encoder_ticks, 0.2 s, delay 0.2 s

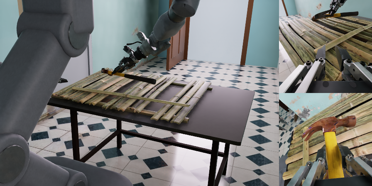R joints -9 62 -56 58 46 -12 -54, 438 46 99, -20 74 -64, 93 -5 -35, 25. L joints 102 -69 -36 -83 -16 -38 43, 245 210 88, 76 -60 -23, -62 -79 2, 22. Camera -796 -673 483, 86 40 -32, 43 -90 1
1949,2759,1410,2713,2567,1908,1438,25,3204,1261,1635,1103,1863,1618,2541,22

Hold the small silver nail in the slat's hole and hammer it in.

1991,2796,1375,2623,2458,2077,1422,0,3202,1245,1619,1103,1868,1623,2559,22
